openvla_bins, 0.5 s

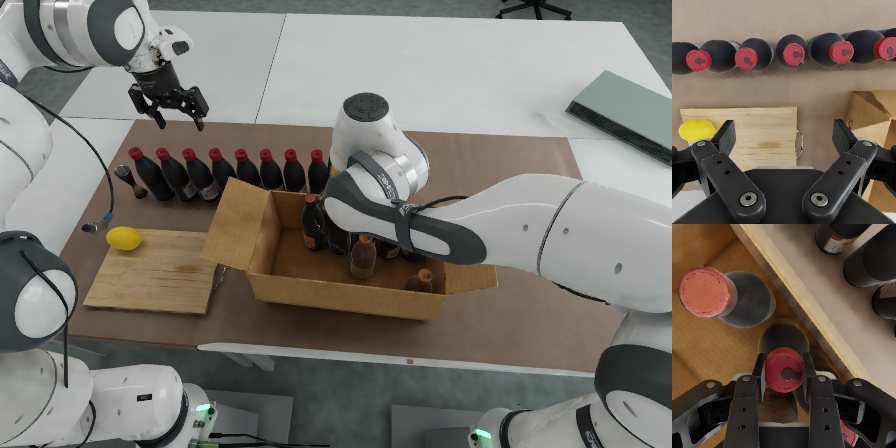R 9 -37 812, -11 41 90, 71 -61 36, 32. L -354 -221 771, 1 53 85, 100 7 -5, 87. Camera 871, -1 -52 -85

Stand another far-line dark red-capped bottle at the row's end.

127 114 105 128 128 128 0 128 128 128 128 128 128 255
